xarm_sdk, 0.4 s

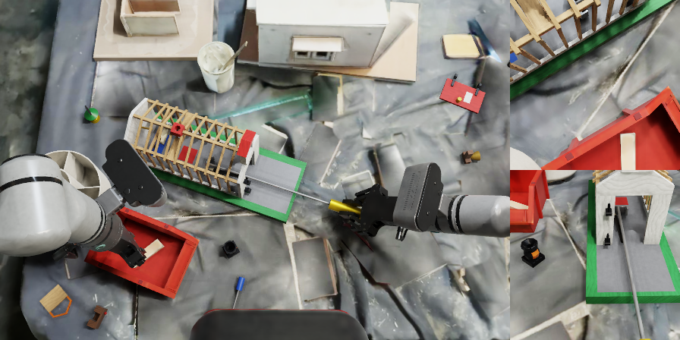R 311 -160 40, 23 64 -74, 94 -34 0, 18. L 237 205 104, 3 -4 -100, -78 -62 0, 28. Camera 108 2 853, 32 1 -95, 0 -100 -1
right.set_servo_cartesian([311.4, -160.0, 40.4, 180.0, -42.6, 70.4])
right.set_gripper_position(235)
left.set_servo_cartesian([237.4, 205.3, 104.4, 179.9, -2.9, -51.4])
left.set_gripper_position(373)

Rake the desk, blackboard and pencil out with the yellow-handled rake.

right.set_servo_cartesian([308.6, -172.7, 41.3, 180.5, -42.0, 69.5])
right.set_gripper_position(0)
left.set_servo_cartesian([237.3, 205.2, 104.2, 179.9, -2.9, -51.3])
left.set_gripper_position(389)
